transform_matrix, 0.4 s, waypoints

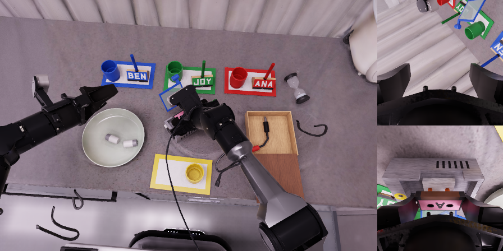R 442 -11 71, 38 32 -87, -63 77 0, 72. L 399 175 267, 68 -64 -35, 8 54 -84, 85. Camera 152 -26 762, 35 1 -94, 5 -100 1
right matrix: -0.672 -0.634 0.383 0.442 -0.548 0.774 0.318 -0.011 -0.498 0.004 -0.867 0.071; gripper: 0.072
left matrix: -0.726 0.076 0.683 0.399 -0.544 0.543 -0.639 0.175 -0.420 -0.836 -0.353 0.267; gripper: 0.085

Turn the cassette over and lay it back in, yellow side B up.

right matrix: -0.675 -0.627 0.388 0.441 -0.543 0.779 0.314 -0.012 -0.500 0.001 -0.866 0.075; gripper: 0.032
left matrix: -0.727 0.075 0.682 0.399 -0.544 0.543 -0.640 0.175 -0.418 -0.836 -0.354 0.267; gripper: 0.086
